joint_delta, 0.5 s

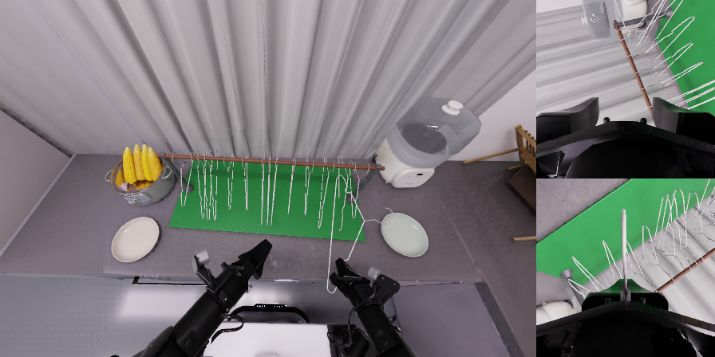R joints 44 47 -62 -32 62 78, 224 -219 281, 83 14 -53, 22 80 56, 2. L joints -65 77 -103 33 54 -106, 233 10 428, 76 -59 -27, -7 35 -94, 60. Camera 150 -9 865, 53 0 -85, 0 -100 0

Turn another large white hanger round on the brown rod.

R265706520487269221498 L500500500500500500501
